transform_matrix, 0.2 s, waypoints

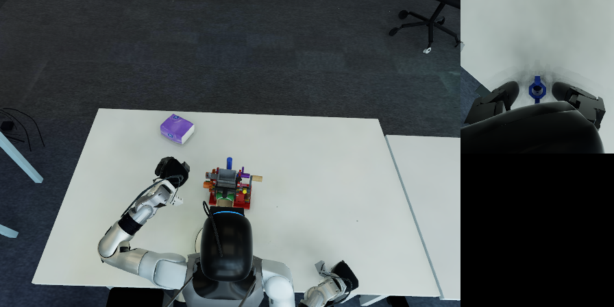R 54 -367 12, 13 13 -98, 69 -72 -1, 42, tips -16 58 131, -17 109 128, -50 43 60. L 317 195 222, 46 45 -76, 70 -72 0, 53, tips 11 50 126, 12 112 133, 45 40 55. Camera -152 3 1053, 56 -1 -83, 2 -100 3
right matrix: 0.710 0.692 0.130 0.054 0.679 -0.721 0.134 -0.367 0.186 -0.007 -0.982 0.012; gripper: 0.042; thumb: -0.016 0.058 0.131; index: -0.017 0.109 0.128; middle: -0.050 0.043 0.060
left matrix: 0.550 0.696 0.462 0.317 0.531 -0.718 0.451 0.195 0.645 -0.003 -0.764 0.222; gripper: 0.053; thumb: 0.011 0.050 0.126; index: 0.012 0.112 0.133; middle: 0.045 0.040 0.055

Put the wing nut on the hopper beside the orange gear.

right matrix: 0.709 0.693 0.130 0.054 0.680 -0.721 0.133 -0.367 0.186 -0.006 -0.982 0.012; gripper: 0.000; thumb: -0.015 0.063 0.130; index: -0.016 0.106 0.127
left matrix: 0.549 0.696 0.463 0.317 0.530 -0.718 0.451 0.195 0.646 -0.002 -0.764 0.222; gripper: 0.060
